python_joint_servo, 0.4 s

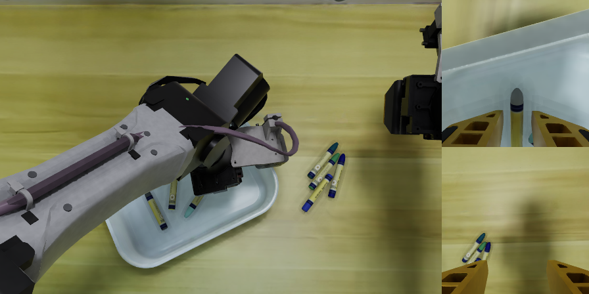R joints -4 84 69 -57 -1 -4, 322 -247 159, 33 0 -94, 1 -100 0, 45. L joints -38 109 67 -42 6 38, 273 -4 23, 4 -16 -99, -97 -24 0, 21. Camera 134 -21 647, 26 3 -96, 4 -100 -2
right.servo_j([-0.070, 1.462, 1.213, -0.991, -0.016, -0.068])
right.gripper.move(0.045)
left.servo_j([-0.666, 1.894, 1.176, -0.728, 0.111, 0.665])
left.gripper.move(0.021)

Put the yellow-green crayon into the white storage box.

right.gripper.move(0.046)
left.servo_j([-0.665, 1.882, 1.272, -0.837, 0.111, 0.667])
